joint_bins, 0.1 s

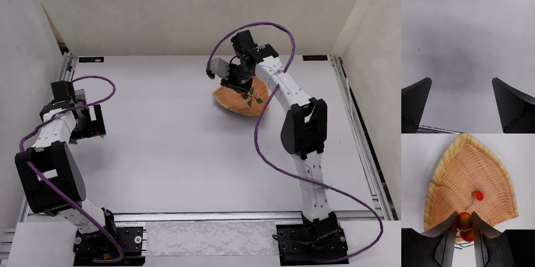R joints 21 135 130 -61 -10 -58, 502 -105 123, 32 31 -90, 95 -17 28, 20. L joints 16 90 62 -37 0 2, 321 407 92, 40 13 -91, 27 -96 -2, 87. Camera -183 24 963, 51 0 -86, 0 -100 -1

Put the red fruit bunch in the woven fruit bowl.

127 129 130 127 128 128 24 128 128 128 128 128 128 254
